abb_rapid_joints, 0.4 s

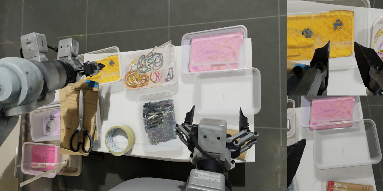R joints 27 34 -90 131 112 11 69, 445 -188 194, 68 -5 -73, -6 -100 1, 91. L joints 7 -56 31 -85 -128 41 -74, 566 158 103, 25 -3 -97, 7 -100 5, 29. Camera 448 -200 700, 4 33 -94, 1 -94 -33
T_ROB_R: MoveAbsJ [27.1,33.6,-90.0,130.9,111.6,10.9,69.3], vmax, fine, tool0;
T_ROB_R: g_MoveTo 91.5;
T_ROB_L: MoveAbsJ [7.4,-55.7,31.0,-84.7,-127.9,40.7,-73.9], vmax, fine, tool0;
T_ROB_L: g_MoveTo 28.5;

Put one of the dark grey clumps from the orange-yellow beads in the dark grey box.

T_ROB_R: MoveAbsJ [24.2,14.4,-94.0,130.7,94.1,10.0,56.6], vmax, fine, tool0;
T_ROB_R: g_MoveTo 92.2;
T_ROB_L: MoveAbsJ [2.0,-58.7,40.2,-74.4,-127.9,39.6,-66.7], vmax, fine, tool0;
T_ROB_L: g_MoveTo 27.6;
